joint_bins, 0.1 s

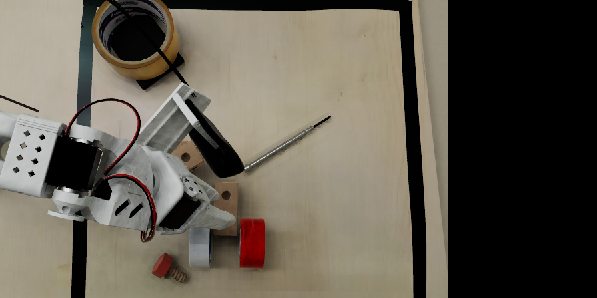R joints 13 -1 8 48 -34, 276 -67 109, 58 -13 -80, -49 72 -48, 25. Camera 286 -73 549, -1 14 -99, 100 1 -1

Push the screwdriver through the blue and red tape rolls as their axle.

123 148 107 139 119 52
